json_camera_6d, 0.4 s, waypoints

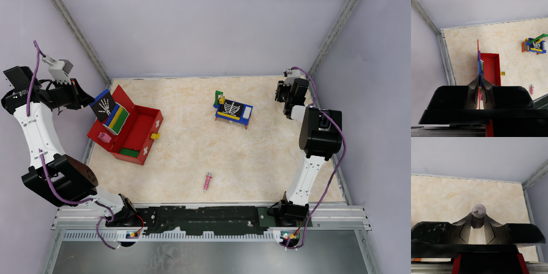R 373 -232 1011, -4 -66 75, 100 -7 -1, 27. L -429 -144 751, 33 -43 84, 94 13 -31, 4. Camera 862, -3 -48 -88
{"right": {"position": [0.373, -0.232, 1.011], "rotation": [-0.056, -0.751, -0.657, 0.998, -0.066, -0.009], "gripper": 0.027}, "left": {"position": [-0.429, -0.144, 0.751], "rotation": [-0.021, -0.891, -0.453, 0.942, 0.134, -0.307], "gripper": 0.004}}

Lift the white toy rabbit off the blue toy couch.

{"right": {"position": [0.425, -0.235, 1.062], "rotation": [0.034, -0.698, -0.716, 0.979, 0.166, -0.116], "gripper": 0.000}, "left": {"position": [-0.433, -0.161, 0.760], "rotation": [0.005, -0.889, -0.458, 0.952, 0.145, -0.270], "gripper": 0.000}}
